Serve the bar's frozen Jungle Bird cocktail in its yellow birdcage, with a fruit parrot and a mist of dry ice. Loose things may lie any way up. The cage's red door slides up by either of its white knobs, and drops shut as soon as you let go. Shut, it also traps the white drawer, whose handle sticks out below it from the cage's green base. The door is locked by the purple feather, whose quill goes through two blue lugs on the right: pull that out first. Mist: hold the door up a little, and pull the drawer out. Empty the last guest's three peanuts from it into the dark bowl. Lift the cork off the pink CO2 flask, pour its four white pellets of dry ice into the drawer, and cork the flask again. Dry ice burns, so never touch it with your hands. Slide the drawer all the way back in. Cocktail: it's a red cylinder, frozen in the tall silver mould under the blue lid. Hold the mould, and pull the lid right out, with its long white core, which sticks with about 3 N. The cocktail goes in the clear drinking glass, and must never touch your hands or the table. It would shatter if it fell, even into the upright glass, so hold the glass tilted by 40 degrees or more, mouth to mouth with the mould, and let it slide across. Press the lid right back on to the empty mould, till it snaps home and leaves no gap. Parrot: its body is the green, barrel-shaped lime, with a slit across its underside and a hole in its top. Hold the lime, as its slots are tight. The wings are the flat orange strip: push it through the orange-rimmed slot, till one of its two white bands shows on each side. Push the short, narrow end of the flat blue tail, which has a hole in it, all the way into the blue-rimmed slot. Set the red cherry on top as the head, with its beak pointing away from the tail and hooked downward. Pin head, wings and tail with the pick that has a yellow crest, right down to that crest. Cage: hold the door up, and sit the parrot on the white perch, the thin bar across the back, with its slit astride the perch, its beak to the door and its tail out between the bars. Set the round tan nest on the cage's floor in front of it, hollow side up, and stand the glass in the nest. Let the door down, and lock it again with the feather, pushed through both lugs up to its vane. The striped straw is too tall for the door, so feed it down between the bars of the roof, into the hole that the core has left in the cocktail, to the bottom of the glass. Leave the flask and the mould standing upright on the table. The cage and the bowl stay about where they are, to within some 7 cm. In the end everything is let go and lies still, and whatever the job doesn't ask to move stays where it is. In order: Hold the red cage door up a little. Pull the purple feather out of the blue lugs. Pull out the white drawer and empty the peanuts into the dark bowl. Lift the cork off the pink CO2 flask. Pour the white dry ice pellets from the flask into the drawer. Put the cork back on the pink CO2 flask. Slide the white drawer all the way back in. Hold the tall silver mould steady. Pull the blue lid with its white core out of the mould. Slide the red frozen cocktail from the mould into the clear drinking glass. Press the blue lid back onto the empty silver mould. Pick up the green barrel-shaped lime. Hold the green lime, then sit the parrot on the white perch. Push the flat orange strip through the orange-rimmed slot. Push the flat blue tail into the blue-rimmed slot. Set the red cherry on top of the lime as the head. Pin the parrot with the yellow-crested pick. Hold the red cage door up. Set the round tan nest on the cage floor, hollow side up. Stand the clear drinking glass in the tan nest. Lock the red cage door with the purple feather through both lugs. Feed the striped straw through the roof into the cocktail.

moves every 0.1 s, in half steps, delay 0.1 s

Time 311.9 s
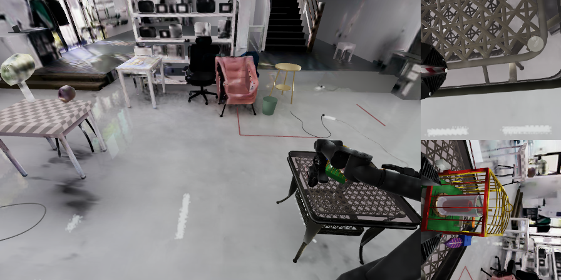C537 R772727475424521561563499578060e886698386 L667756467506600502401506515005e660658405

L530440517507468481496
L528440516507468481496e483480477
L528442516507470481496e479478474
L523444512506470483496
L530446512504470482496
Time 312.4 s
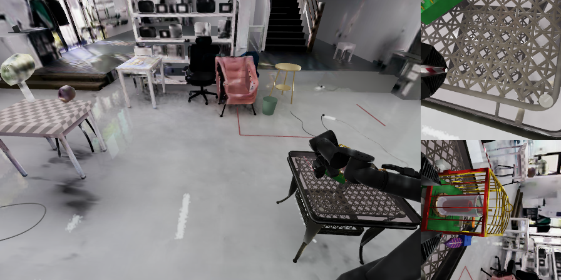C537 R772727475424521561563499578060e886698386 L676741471523597513404524487005e655654399

L530446512502470482496
L531446513503472480496
L532448511503472480496
L532450511501472479496
L535450510500474477496
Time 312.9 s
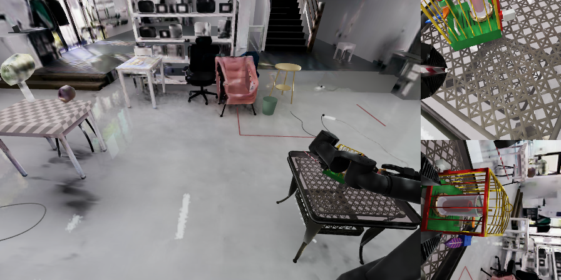C537 R772727475424521561563499578060e886698386 L685726476536590523418542462005e651652390

L535450510498474476496
L535450510498474476496
L535452510498476476496
L535450510498476476496
L536450512496476475496
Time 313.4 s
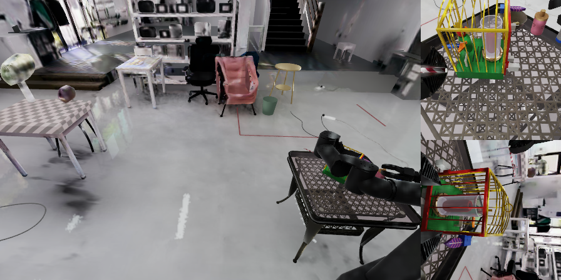C537 R772727475424521561563499578060e886698386 L695711480550580534445560441005e647652382

L538450511494478475496e493510478
L538452511495480473496e494512481
L539456509495480471496
L537458509493480472496
L539456509491480471496
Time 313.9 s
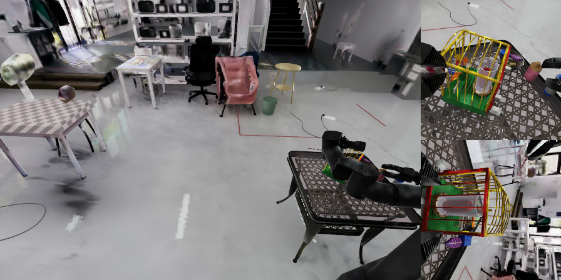C537 R772727475424521561563499578060e886698386 L704698484561567542475566429005e646653378

L538456511491480471496
L538456511493482472496
L539456509491484470496
L537456509490484469496
L537458511490486469496
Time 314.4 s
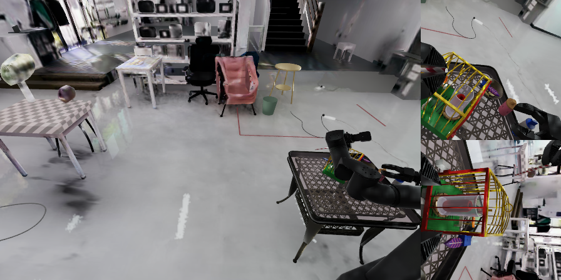C537 R772727475424521561563499578060e886698386 L714686488570552548508562422005e645653376

L538460511490486469496
L538462511490488469496
L542460508490490469496
L541462510488490468496
L541462510488492468496
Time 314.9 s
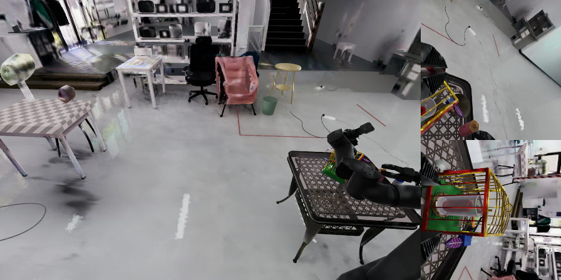C537 R772727475424521561563499578060e886698386 L723674491577535554535547419005e646653378

L540464512488492468496e506518515
L540464512486492468496e505520516
L541464510486494466496
L541464510488496466496
L541466510486496468496
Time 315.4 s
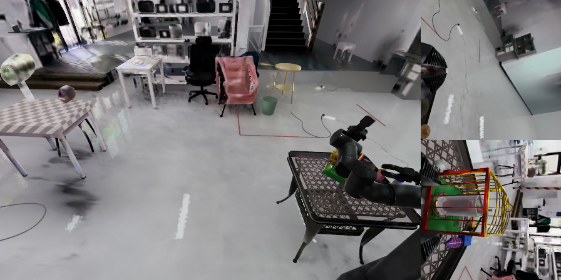C537 R772727475424521561563499578060e886698386 L731665495581519556551526418005e647656381

L541464510486496466496
L537470509488496468496
L535478508489496471496
L522494503495498484496
L511512498
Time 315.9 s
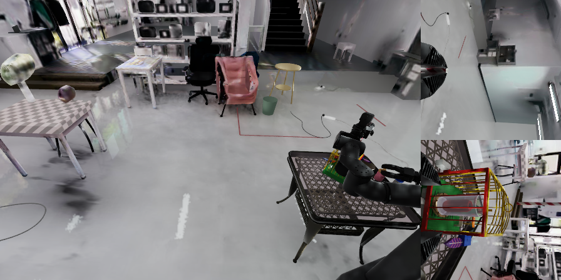C537 R772727475424521561563499578060e886698386 L740657498581503559559501419005e649659386

L503516499
L503516499
L504516499499500497496
L504518499e502518501
L503514499
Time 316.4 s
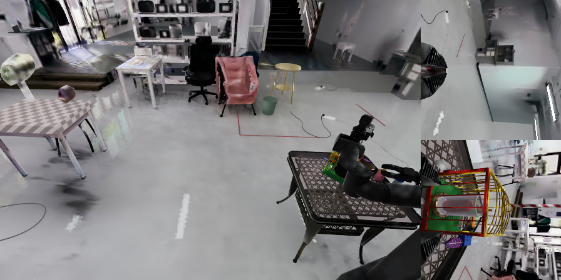C537 R772727475424521561563499578060e886698386 L741660498581501559559500419005e649661386

L500504500
hold
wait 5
L499516497
L498530495504500501496
L499550497
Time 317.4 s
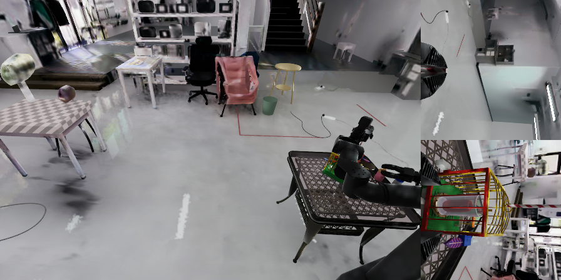C537 R772727475424521561563499578060e886698386 L741663498581501559559501419005e650663386

L498564499
L500568500
L501562498
L501536498
L500532500
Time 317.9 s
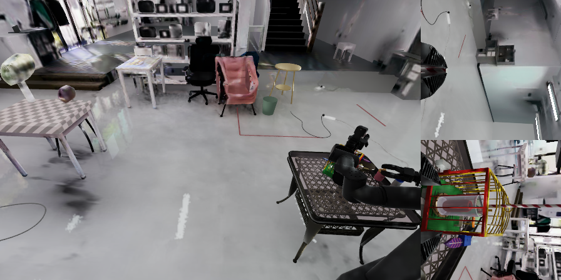C537 R772727475424521561563499578060e886698386 L740677498581501559559501419005e651669386

L500532500
L501530498
L501522498
L500520500
L500518500
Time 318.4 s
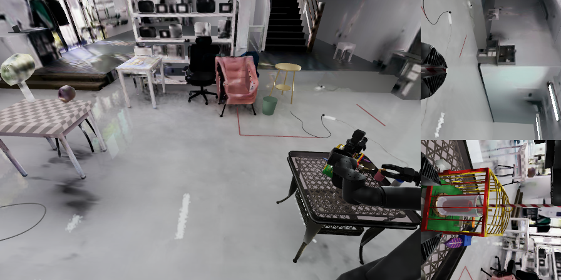C537 R772727475424521561563499578060e886698386 L740684498581501559559501419005e652672386

L500514500e505516498
L501512498e505516498
L500512500
L500512500
L500512500
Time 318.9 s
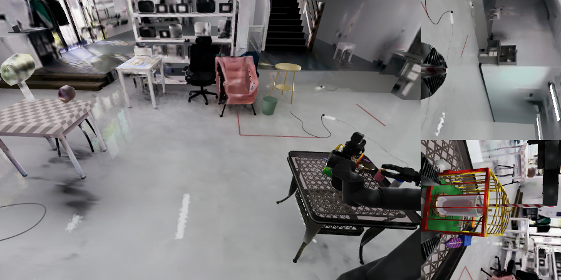C537 R772727475424521561563499578060e886698386 L740687498581501559559501419005e652675386

L500512500
L501508498
L501502498
hold
hold
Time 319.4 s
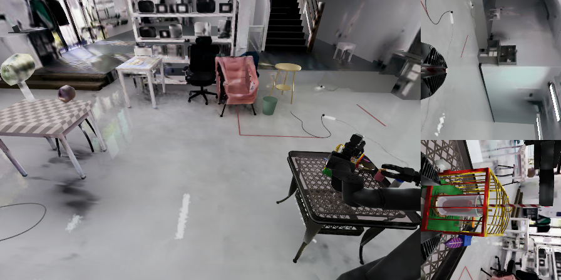C537 R772727475424521561563499578060e886698386 L740689498581501559559501419005e653676386

hold
L502516501
L502534501
L502546501
L502546501
L502540501
L502536501
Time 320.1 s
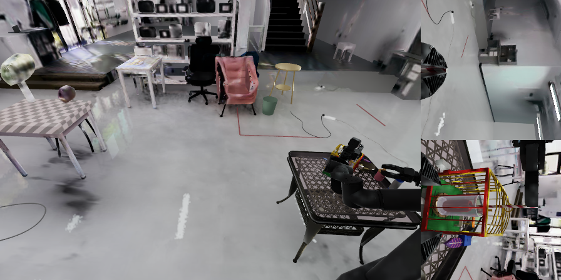C537 R772727475424521561563499578060e886698386 L741697498581501559559501419005e655679387

L499528502
L500522500
L500518500497500501496
L502518501
L502514501
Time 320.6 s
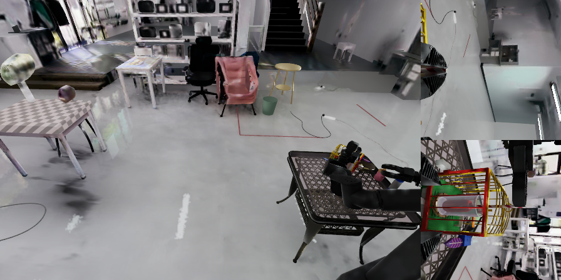C537 R772727475424521561563499578060e886698386 L741704498581502559559501419005e656682387

L500516500
L500516500
L500512500
L500506500
L500502500
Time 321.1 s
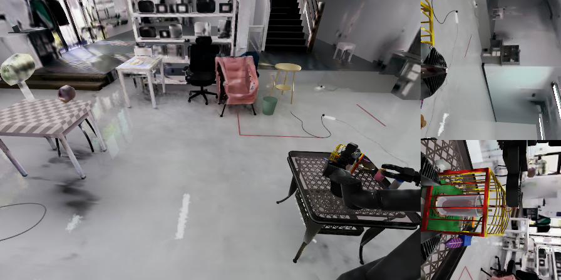C537 R772727475424521561563499578060e886698386 L741707498581502559559501419005e657683388

hold
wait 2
L502500501500500500517
L502500501500500500517
L500500500500500500514
L500500500500500500505
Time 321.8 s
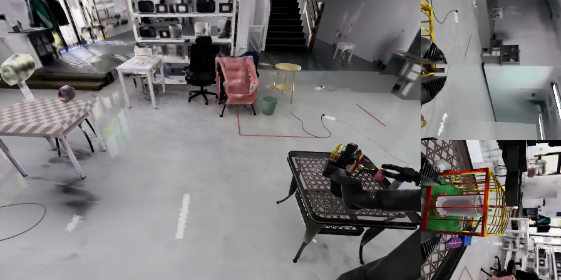C537 R772727475424521561563499578060e886698386 L741707498581502559559501419018e657683387

hold
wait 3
L474496483
L451492464
L462494476
L469486474
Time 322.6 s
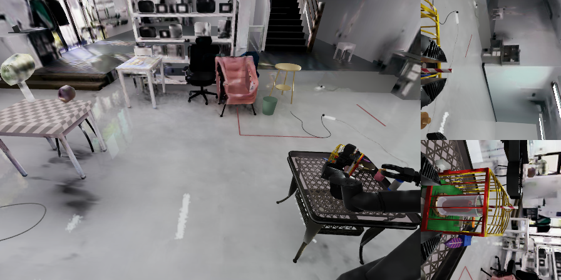C537 R772727475424521561563499578060e886698386 L735706494581502559559501419021e654681383

L459478465
L450480468
L463482472
L472484476
L475486481
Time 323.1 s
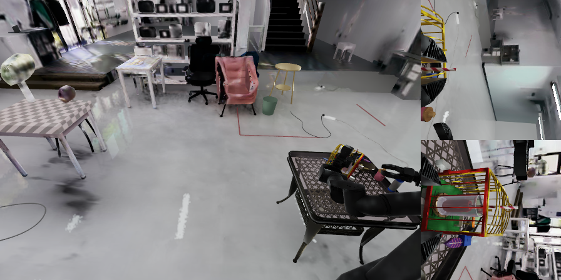C537 R772727475424521561563499578060e886698386 L726703487581502559559501419021e650677375

L480488485
L483488488
L487490489
L490490492
L490492492
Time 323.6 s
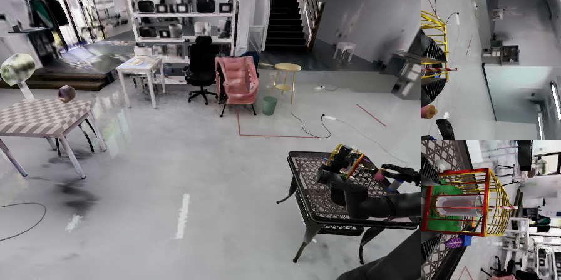C537 R772727475424521561563499578060e886698386 L721701483581502559559501419021e648674370

L488492492
L488492492
L493494495
L499494497
L501496498
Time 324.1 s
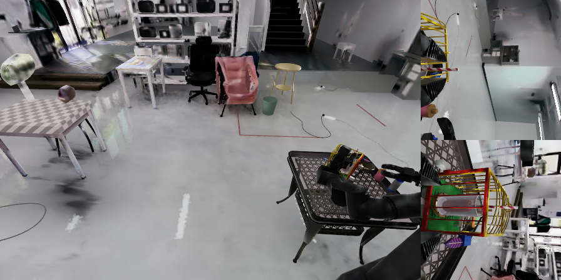C537 R772727475424521561563499578060e886698386 L719700482581502559559501419021e647673368

hold
hold
hold
hold
hold
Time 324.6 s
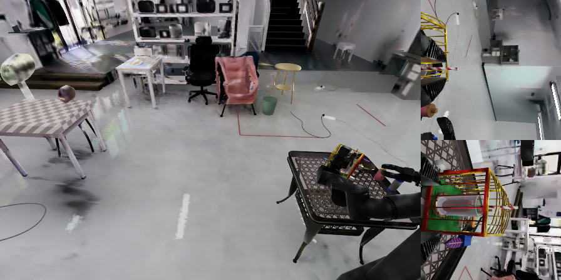C537 R772727475424521561563499578060e886698386 L719699482581502559559501419021e647673368

hold
hold
hold
hold
hold
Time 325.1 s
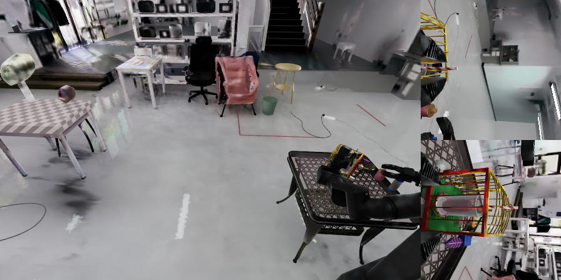C537 R772727475424521561563499578060e886698386 L719699482581502559559501419021e647673368

hold
hold
hold
hold
hold
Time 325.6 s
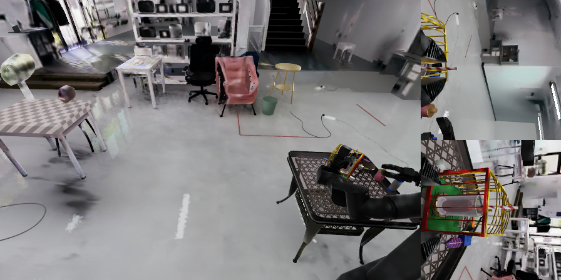C537 R772727475424521561563499578060e886698386 L719699482581502559559501419021e647673368

done
